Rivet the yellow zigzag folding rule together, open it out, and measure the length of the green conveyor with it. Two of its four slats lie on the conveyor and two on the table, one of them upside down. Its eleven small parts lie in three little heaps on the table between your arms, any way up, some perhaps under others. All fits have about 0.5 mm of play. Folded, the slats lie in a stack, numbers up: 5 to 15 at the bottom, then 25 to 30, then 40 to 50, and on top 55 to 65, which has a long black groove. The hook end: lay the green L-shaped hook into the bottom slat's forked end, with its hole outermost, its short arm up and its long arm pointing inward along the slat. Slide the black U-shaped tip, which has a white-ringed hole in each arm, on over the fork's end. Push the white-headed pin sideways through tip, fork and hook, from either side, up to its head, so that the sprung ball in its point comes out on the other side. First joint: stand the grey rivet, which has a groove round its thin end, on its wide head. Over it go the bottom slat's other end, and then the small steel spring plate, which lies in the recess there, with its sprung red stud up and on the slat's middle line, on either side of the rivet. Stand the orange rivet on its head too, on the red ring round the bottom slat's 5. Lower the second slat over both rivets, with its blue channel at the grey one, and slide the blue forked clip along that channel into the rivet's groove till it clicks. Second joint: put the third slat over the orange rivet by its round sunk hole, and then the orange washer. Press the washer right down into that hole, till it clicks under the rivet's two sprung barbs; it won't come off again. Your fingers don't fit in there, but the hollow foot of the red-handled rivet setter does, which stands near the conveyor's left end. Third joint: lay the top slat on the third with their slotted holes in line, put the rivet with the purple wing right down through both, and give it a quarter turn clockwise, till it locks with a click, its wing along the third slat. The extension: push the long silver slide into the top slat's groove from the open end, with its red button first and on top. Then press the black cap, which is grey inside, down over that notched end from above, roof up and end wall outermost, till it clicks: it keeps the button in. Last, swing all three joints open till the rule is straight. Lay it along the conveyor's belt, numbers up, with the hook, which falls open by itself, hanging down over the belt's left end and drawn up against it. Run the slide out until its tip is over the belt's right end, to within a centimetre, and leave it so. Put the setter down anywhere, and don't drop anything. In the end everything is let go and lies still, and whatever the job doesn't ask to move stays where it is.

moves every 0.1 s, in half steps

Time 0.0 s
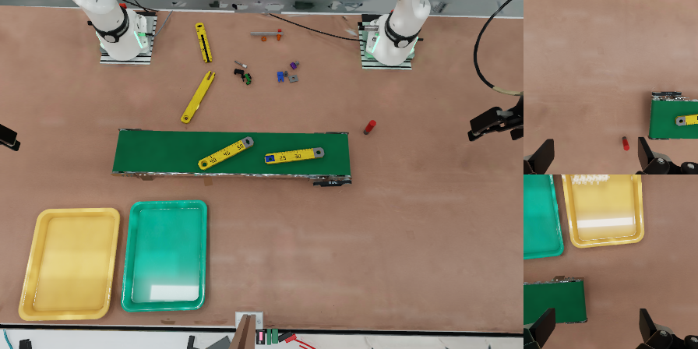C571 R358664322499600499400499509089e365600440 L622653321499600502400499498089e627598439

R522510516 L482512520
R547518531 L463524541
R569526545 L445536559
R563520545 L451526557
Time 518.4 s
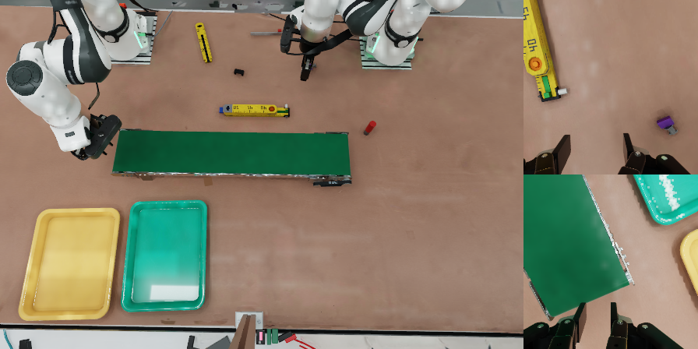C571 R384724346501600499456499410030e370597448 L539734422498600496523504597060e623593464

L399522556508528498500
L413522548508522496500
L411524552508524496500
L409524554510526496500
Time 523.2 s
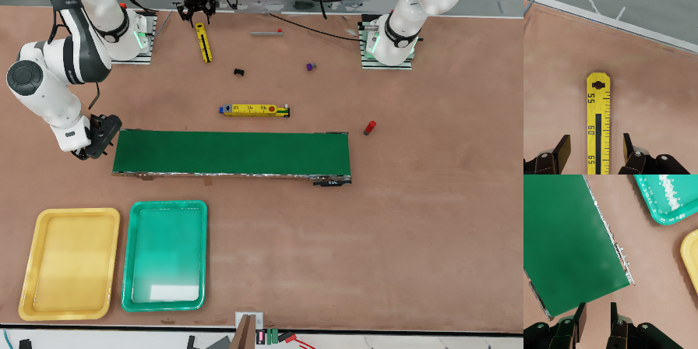C571 R384724346501600499456499410030e370597448 L444746485499600497596501527060e557639465

L486542518506506498500
L486542518506506498500
L486542518506506498500
L488540518504504498500
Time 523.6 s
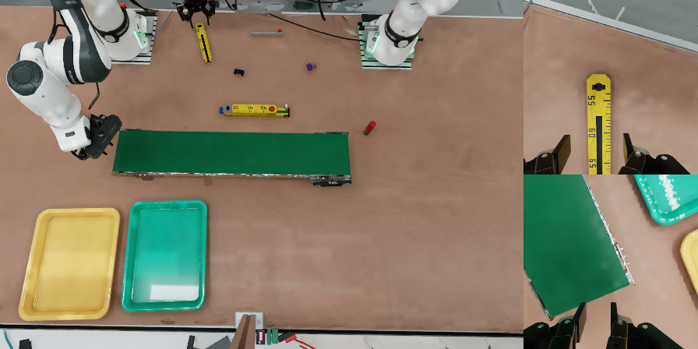C571 R384724346501600499456499410030e370597448 L443748485499600498597501525060e556640465

L490534514
L494522510
L496508504
hold
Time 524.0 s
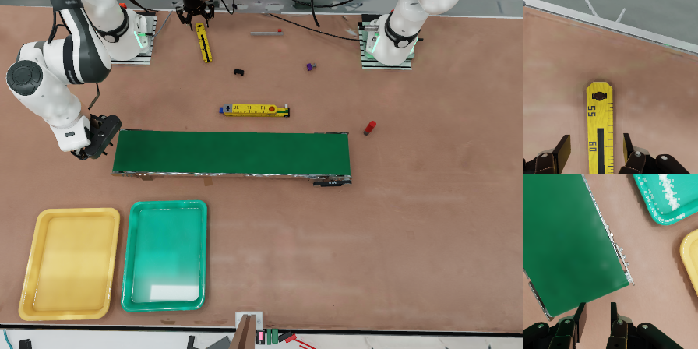C571 R384724346501600499456499410030e370597448 L442752487500600499597500524060e554644466

L502492500
L506492500
L510494500
L510496502
L510496500
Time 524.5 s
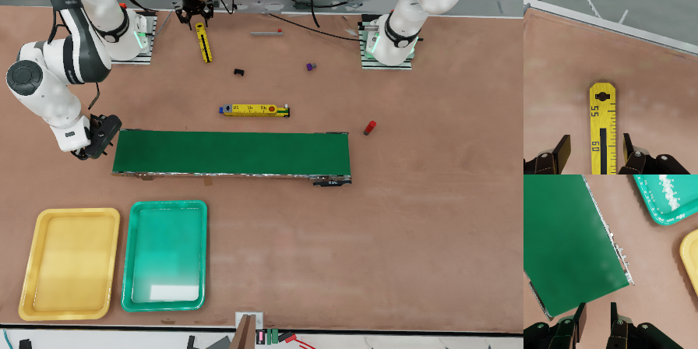C571 R384724346501600499456499410030e370597448 L441752487499600499597501525060e554645466

L510496500
L510496500
L510496498
L510496498
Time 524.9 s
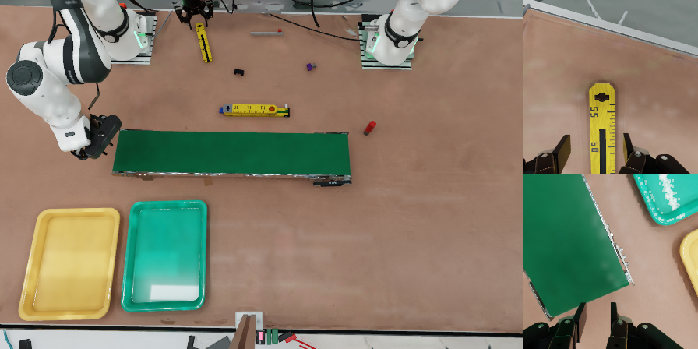C571 R384724346501600499456499410030e370597448 L441751487500600499597501525060e554645466

L508496498
L508496498
L506498498
L504500498
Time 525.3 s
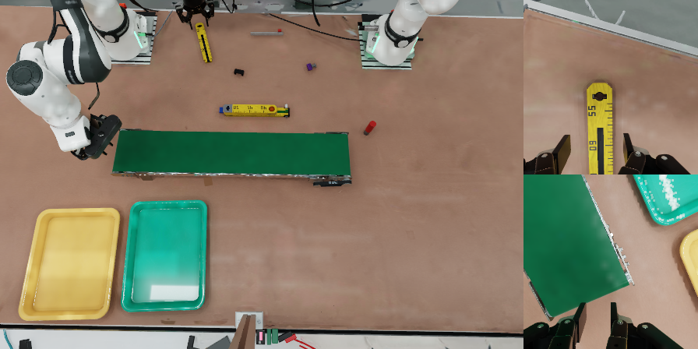C571 R384724346501600499456499410030e370597448 L442751487500600499597500525060e554644466

hold
hold
hold
hold
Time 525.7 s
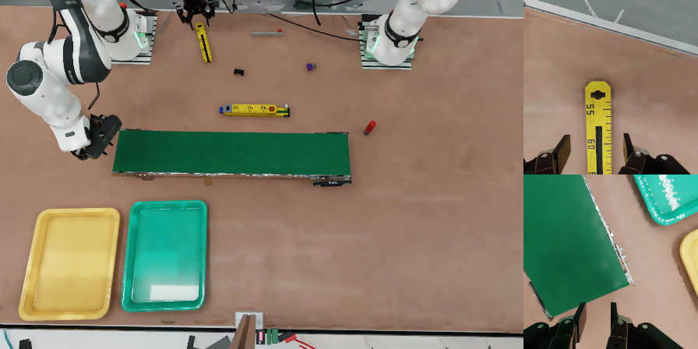C571 R384724346501600499456499410030e370597448 L443751487500600499597500525060e554643466

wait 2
L498516500
L498530500
L498530500
L494538502
L488540504
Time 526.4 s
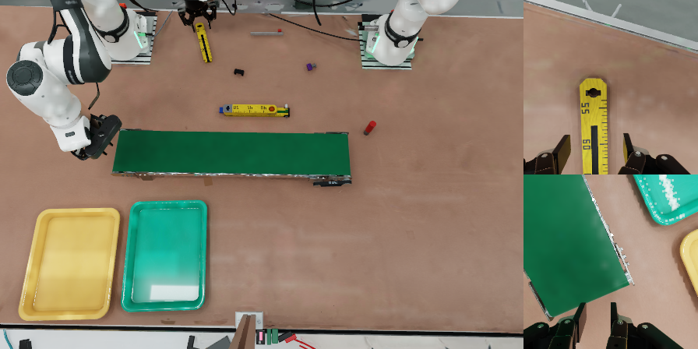C571 R384724346501600499456499410030e370597448 L444753486502600498597499525060e554644465

L486538506
L484538506
L484538506
L482538506
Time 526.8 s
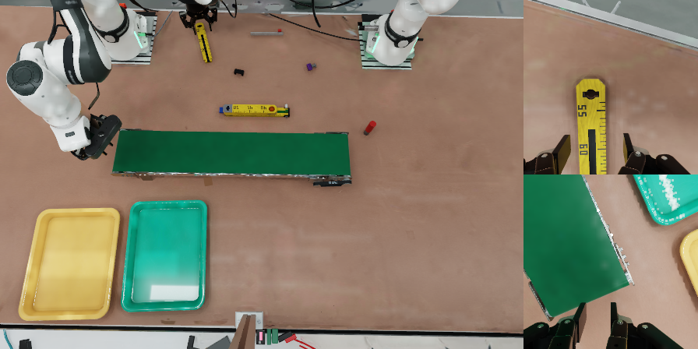C571 R384724346501600499456499410030e370597448 L445757486502600499597499525060e554645465

L482532504
L482532506
L482530506
L482528506
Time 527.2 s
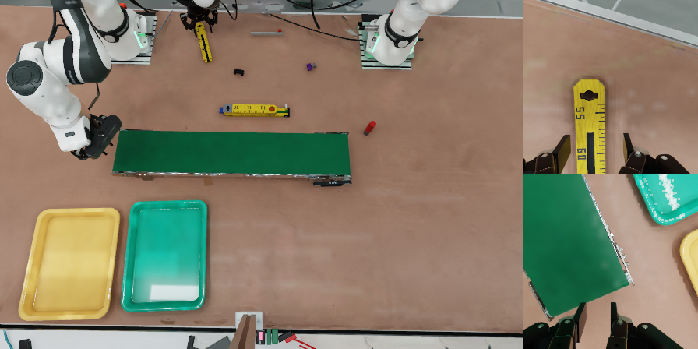C571 R384724346501600499456499410030e370597448 L445759486502600499597498525060e553646465

L480528506
L480524504
L480522504
L480520504
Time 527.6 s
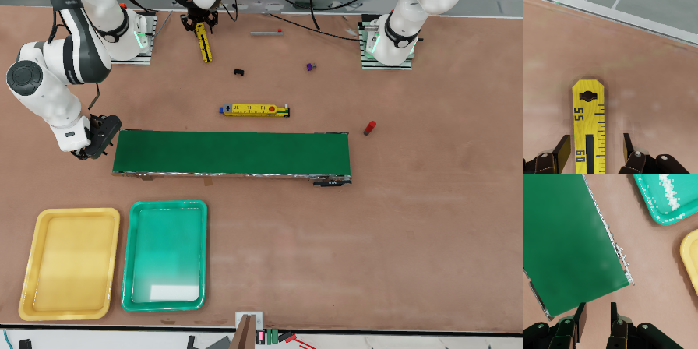C571 R384724346501600499456499410030e370597448 L445760486502600499597498525060e553646465

L480518506
L480518506
L482518504
L484512502
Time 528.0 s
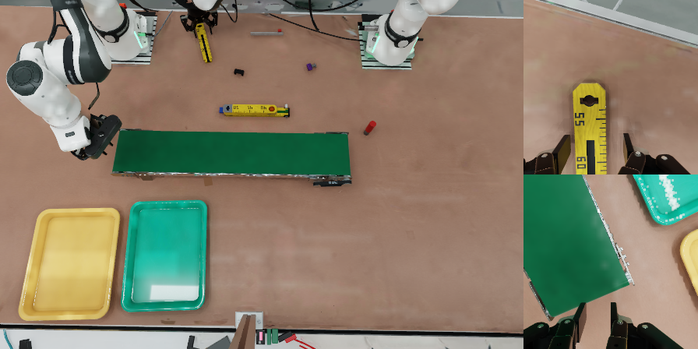C571 R384724346501600499456499410030e370597448 L444762487501600500597499525060e553648466

L486506500
L488500498
L494498496
L498496496
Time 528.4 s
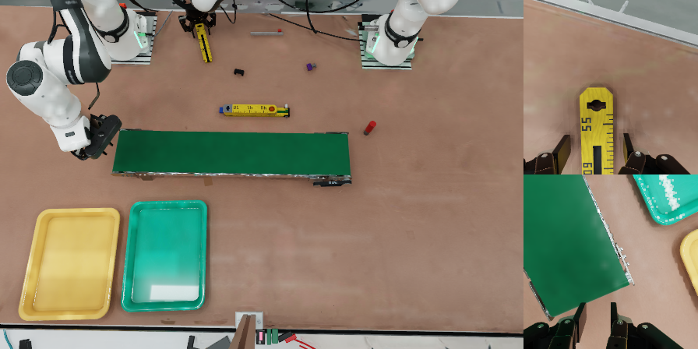C571 R384724346501600499456499410030e370597448 L442762487500600500597500525060e552650466

L502498496
L504498498
L506498498
L506498498
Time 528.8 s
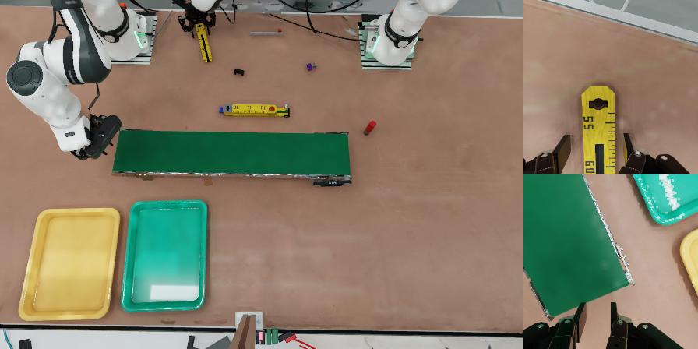C571 R384724346501600499456499410030e370597448 L442762487499600499597501524060e552650466

L506500500
L506498500
L504498500
hold
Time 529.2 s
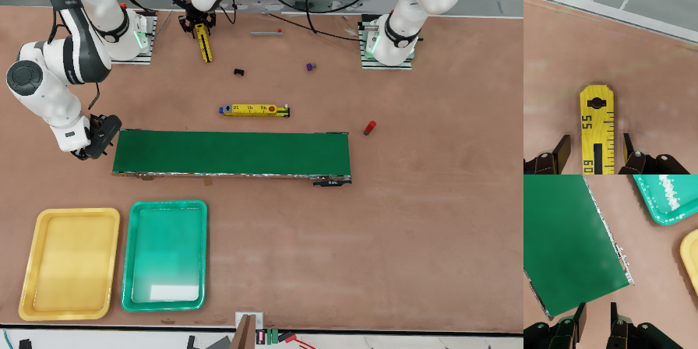C571 R384724346501600499456499410030e370597448 L442762487500600499597500525060e552650466

hold
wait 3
L502498500502500500460
L502498500502500500460
L502498500502500500460
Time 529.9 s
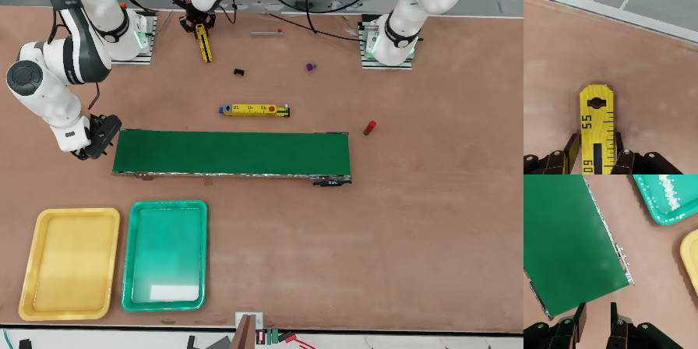C571 R384724346501600499456499410030e370597448 L442762487500600499597500525039e552650466

L502498500502500500460
L502498500502500500466
L502498500502500500466
L502498500502500500466
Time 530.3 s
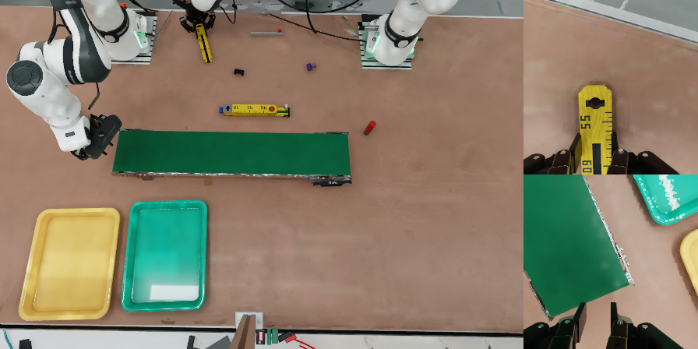C571 R384724346501600499456499410030e370597448 L442762487500600499597500525034e552650466

hold
hold
hold
hold
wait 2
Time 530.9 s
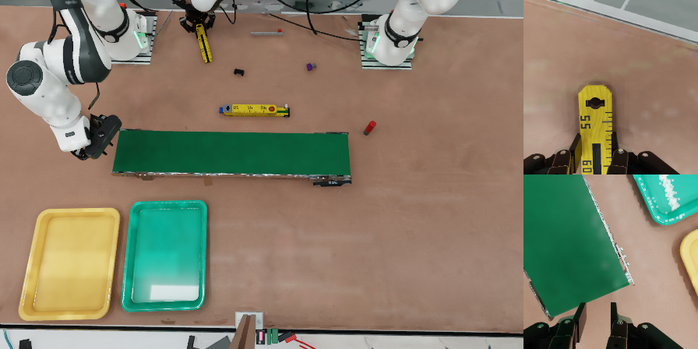C571 R384724346501600499456499410030e370597448 L442762487500600500597500525034e552649465

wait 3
L502482500
L502466500
L510432486500496500490
L517404472500490498490
L529380453500482498490
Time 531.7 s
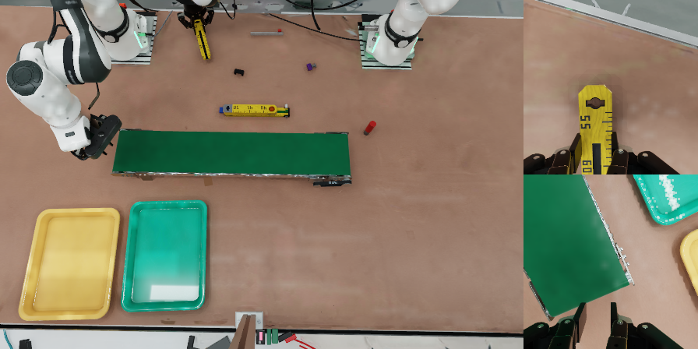C571 R384724346501600499456499410030e370597448 L442753485499600499596501527034e554644464

L537368443500476498490
L545390435500470498490
L551418431500468496490
L547450441502470496490
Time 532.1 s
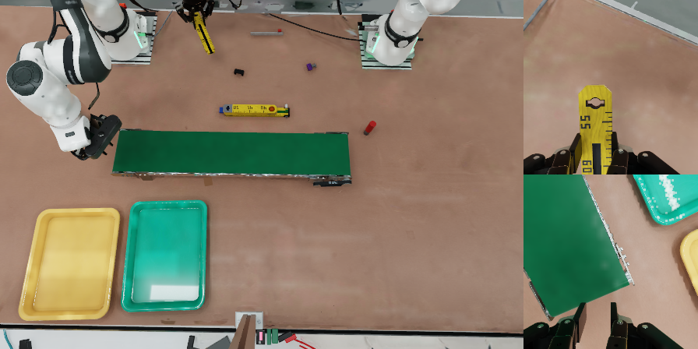C571 R384724346501600499456499410030e370597448 L446736474499600499592502538034e561632461

L547478435502468496490
L545496429502466498490
L541502423502464498490
L539502419502462500490
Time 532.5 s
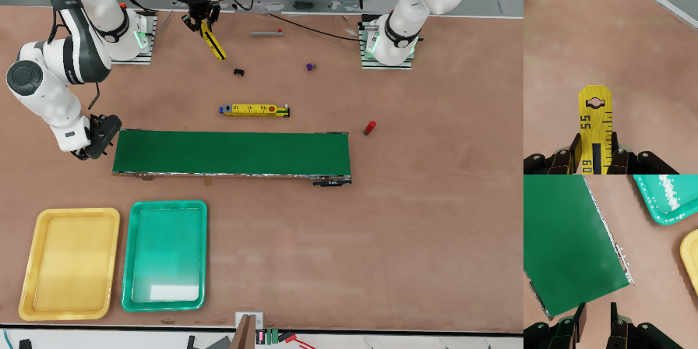C571 R384724346501600499456499410030e370597448 L453735463501600499585499552034e565626457

L536498415500462502490
L535494419500462504490
L535492419500462504490
L537492417500460504490
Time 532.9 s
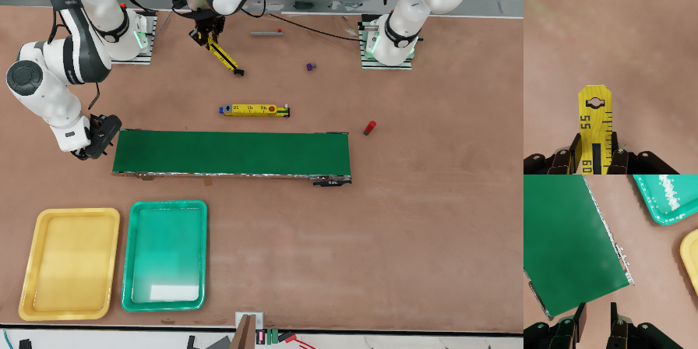C571 R384724346501600499456499410030e370597448 L458735450502600499575499566034e569622453

L535492419500462504490
L533494417500462504490
L533494417500460504490
L531494419500462504490
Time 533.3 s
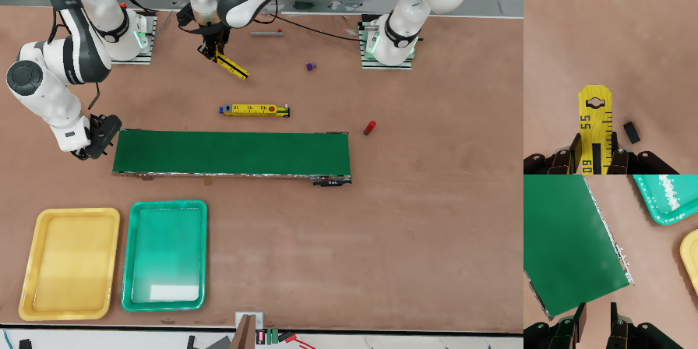C571 R384724346501600499456499410030e370597448 L465735436502600499562500579034e573619450

L529494419500462504490
L529492419500460504490
L527492422500462504490
L527492420500462504490
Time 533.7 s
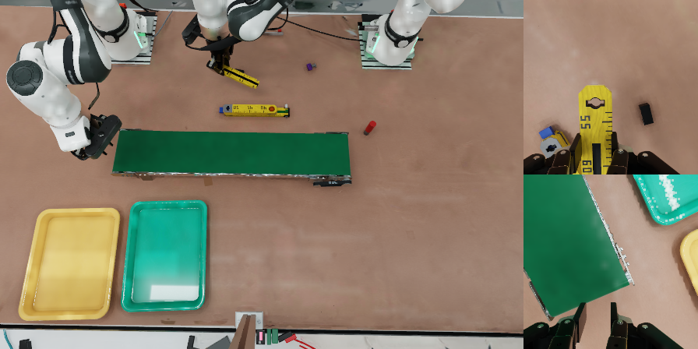C571 R384724346501600499456499410030e370597448 L471735423503600499547500589034e575617447

L527492418500462504490
L527492418500462504490
L526492416500462506490e518492476
L524492416500460506490
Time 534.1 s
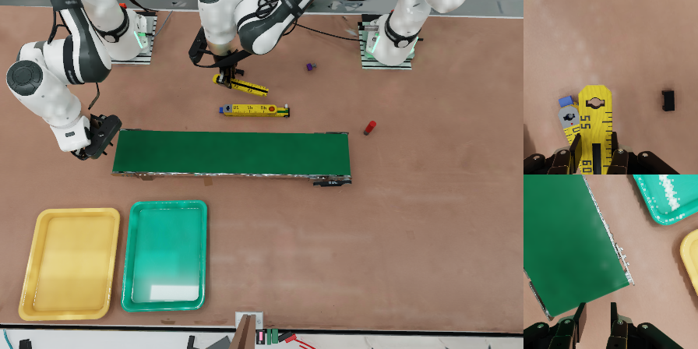C571 R384724346501600499456499410030e370597448 L477735410503600499530500595034e578616444

L525492420500462506490
L523506424500464504490
L519518432500466504490
L513526440500470504490
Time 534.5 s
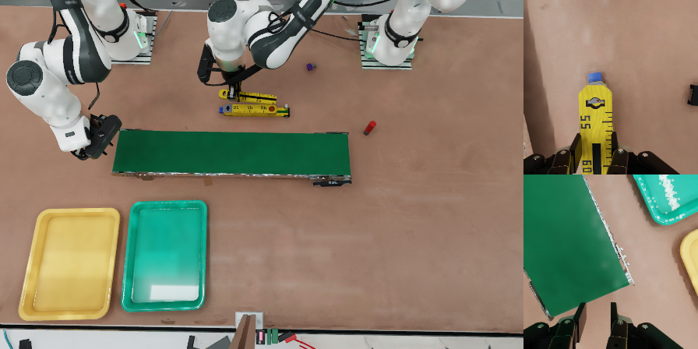C571 R384724346501600499456499410030e370597448 L483736398503600499514500599034e580615441

L503536454500476504490
L493542468500482504490
L484544476500486504490
L480544480500490504490
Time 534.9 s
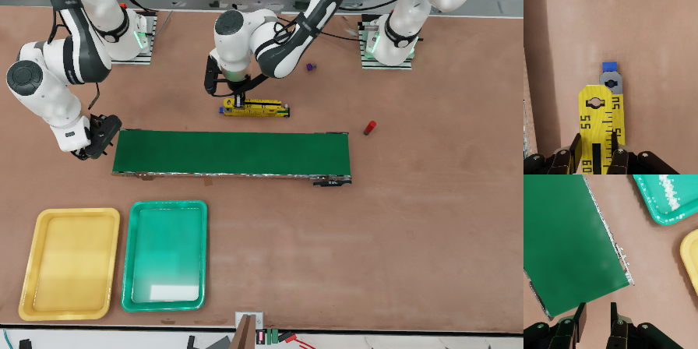C571 R384724346501600499456499410030e370597448 L486740394503600500506500600034e580616439

L478540482500492504490
L478532482498492504490
L478528482498492504490
L478526482498492504490
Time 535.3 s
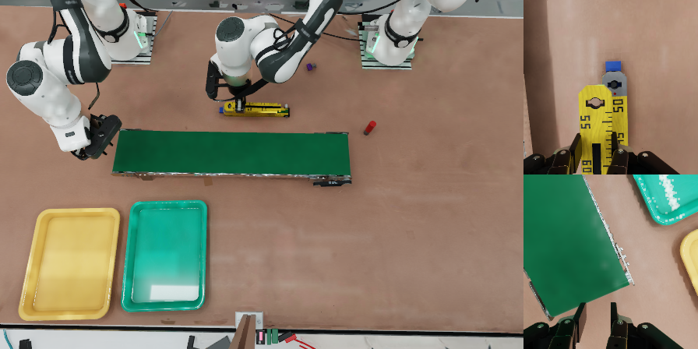C571 R384724346501600499456499410030e370597448 L486744393503600500504500600034e579618438

L480526482498494504490
L480528482498494504490
L480522482500494504490
L478518484500494504490
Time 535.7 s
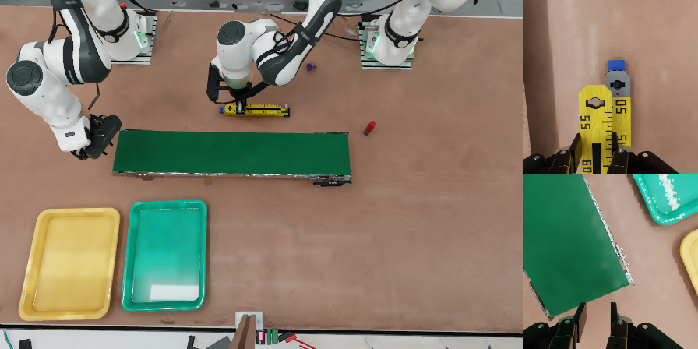C571 R384724346501600499456499410030e370597448 L486746392503600500503500600034e578618438

L478514486500494504490
L476512486498496504490
L476510488
L476510488
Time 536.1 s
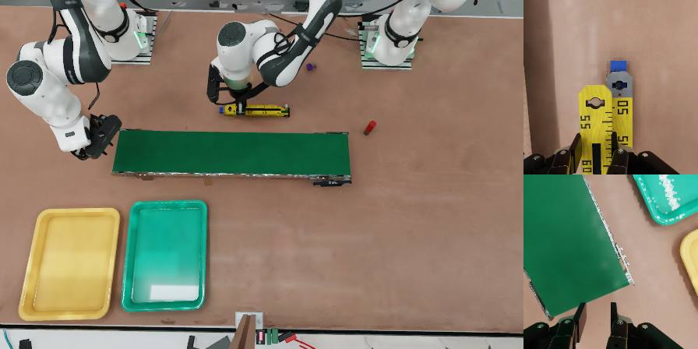C571 R384724346501600499456499410030e370597448 L486746391502600500502500600034e578619437

L478510490
L480508492
L484504494
L488502498
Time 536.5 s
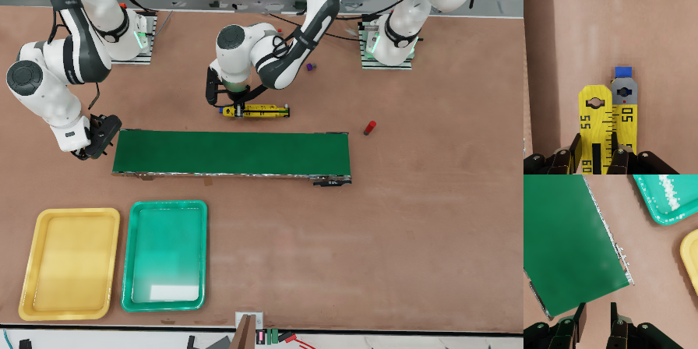C571 R384724346501600499456499410030e370597448 L484748390501600499501501600034e577620437

L492498500
hold
L502496500
L506498500
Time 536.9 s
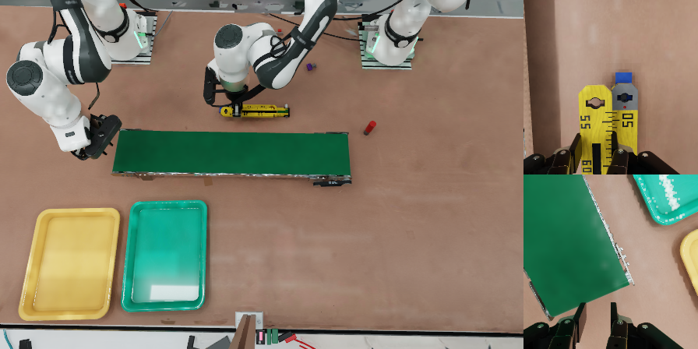C571 R384724346501600499456499410030e370597448 L483748390500600499501501600034e576621437

L508498500
L506498502
L506498504
L506498504
L504498504
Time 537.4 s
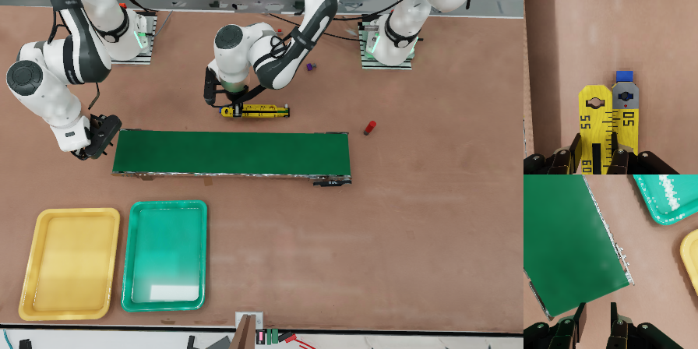C571 R384724346501600499456499410030e370597448 L483748390501600499501501600034e576621437

L504498502
L502498502
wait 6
L500500522
L501500540
L501502548500500502490
L503506550
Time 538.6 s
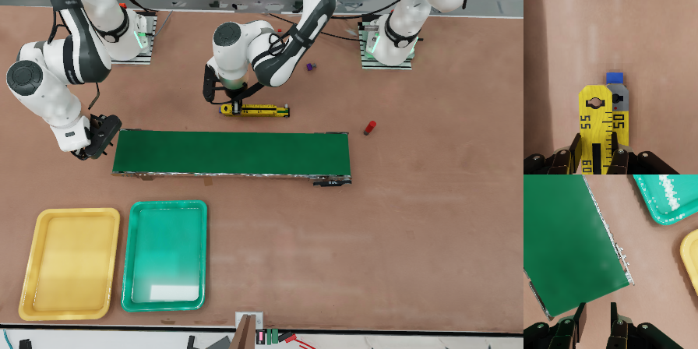C571 R384724346501600499456499410030e370597448 L482748393501600499502501600034e575621438

L507508542
L507506528
L506510516
L506512510
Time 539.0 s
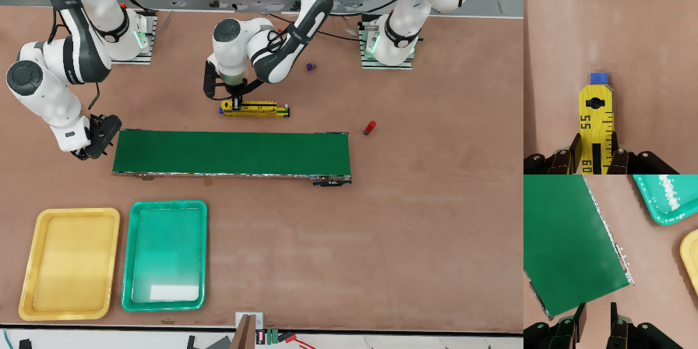C571 R384724346501600499456499410030e370597448 L483750398502600500502500600034e575621439

L506512506
L504516504
L502518504
L500516502
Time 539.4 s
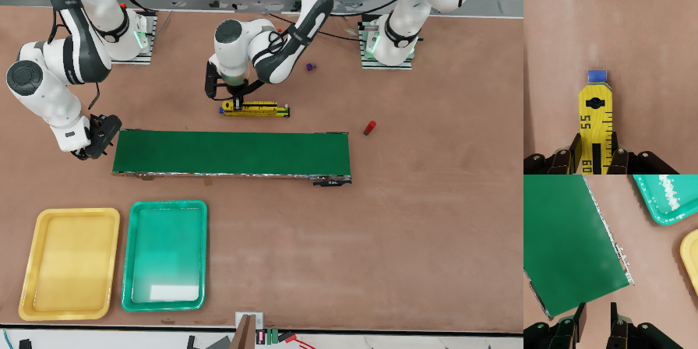C571 R384724346501600499456499410030e370597448 L483752399502600500502500600034e575621439

L498516502
L498516500
L496516500
L496516500
L496514500
L496514500
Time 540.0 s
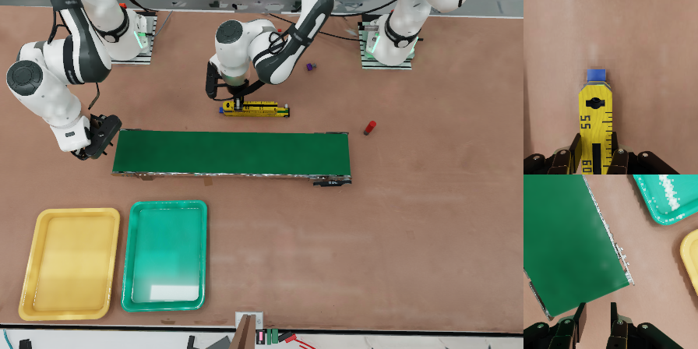C571 R384724346501600499456499410030e370597448 L484752399502600500502500600034e575621439

L496514500
L496514500
L498510500
L498506500
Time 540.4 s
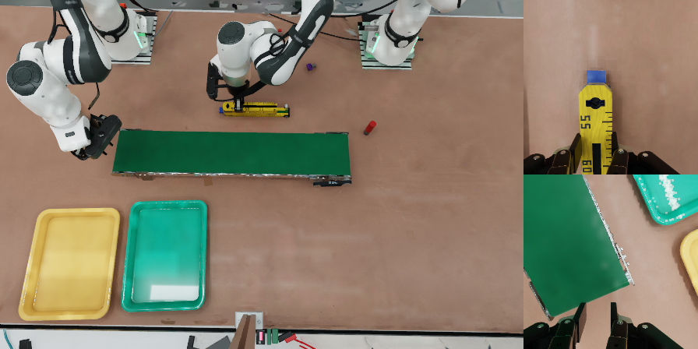C571 R384724346501600499456499410030e370597448 L483754399500600499501501600034e575621439

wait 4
L500498496
L500498496
L500498496
L500498496
L500498496
L500498496
hold
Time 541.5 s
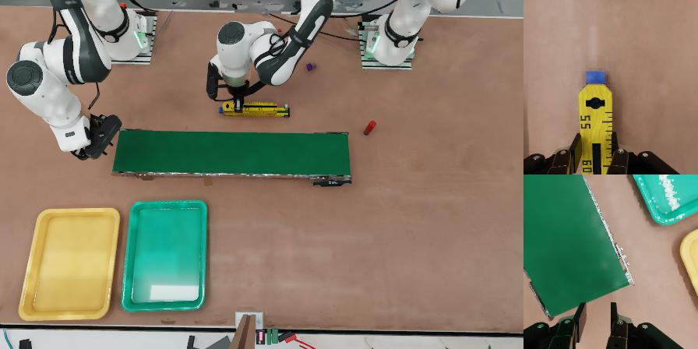C571 R384724346501600499456499410030e370597448 L483754399500600499501501600034e575621439

hold
hold
hold
L500498498500500500514
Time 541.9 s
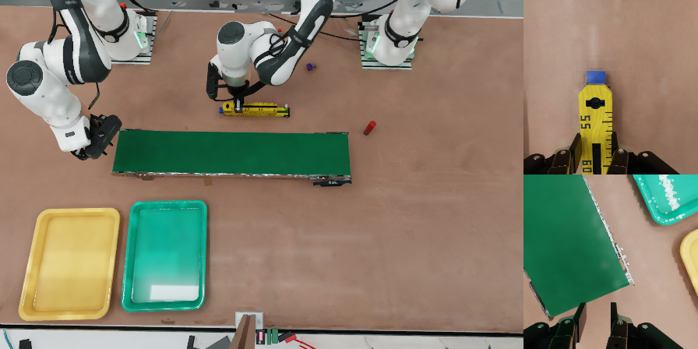C571 R384724346501600499456499410030e370597448 L483754399500600499501501600034e575621439

L500498498500500500513
L500498498500500500513
L500498500500500500508
hold
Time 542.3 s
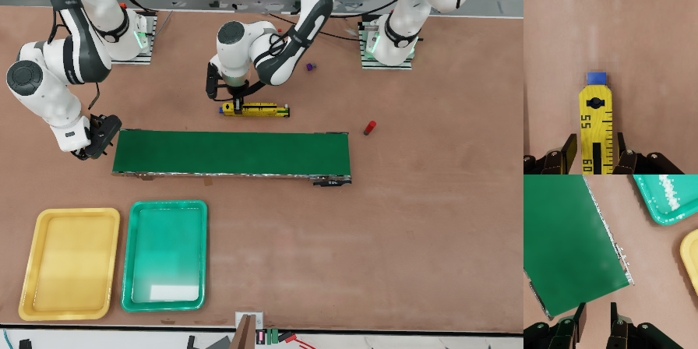C571 R384724346501600499456499410030e370597448 L483754399500600499501501600047e575621439

hold
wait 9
R526500516502512496517 L502484500
R553502533506524492517 L502470500
R569504545506530488516 L502458500
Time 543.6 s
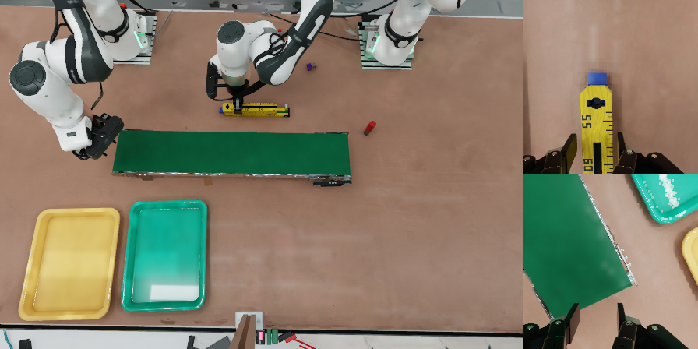C571 R386724347501600500451500413045e370597448 L483753399500600499501501600047e575620439

R585504556508532484500 L506446500
R593504564508536480500 L508438502
R589502566508534480500 L508440502
R589496570508536480500 L526434496502498500500
